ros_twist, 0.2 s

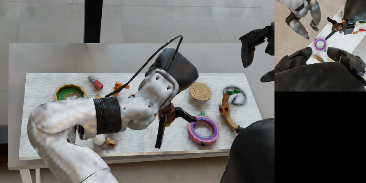R 301 -137 295, -22 41 -89, 74 67 12, 32, tips -21 79 124, -19 117 116, -53 60 56. L 314 20 194, 23 9 -97, 59 -81 7, 23, tips 2 67 127, 1 97 130, 42 40 58. Camera -135 202 780, 61 -16 -78, -8 -99 14

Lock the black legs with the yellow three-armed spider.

right_twist: {linear: {x: 0.000, y: 0.000, z: 0.000}, angular: {x: 0.01, y: 0.00, z: 0.00}}
right_gripper: {position: 0.037}
right_thumb: {thumb_x: 0.000, thumb_y: 0.000, thumb_z: 0.000}
right_index: {index_x: 0.000, index_y: 0.000, index_z: 0.000}
right_middle: {middle_x: 0.000, middle_y: 0.000, middle_z: 0.000}
left_twist: {linear: {x: 0.016, y: -0.004, z: -0.039}, angular: {x: 0.59, y: -0.41, z: -0.04}}
left_gripper: {position: 0.000}
left_thumb: {thumb_x: 0.000, thumb_y: 0.000, thumb_z: 0.000}
left_index: {index_x: 0.000, index_y: 0.000, index_z: 0.000}
left_middle: {middle_x: 0.000, middle_y: 0.000, middle_z: 0.000}
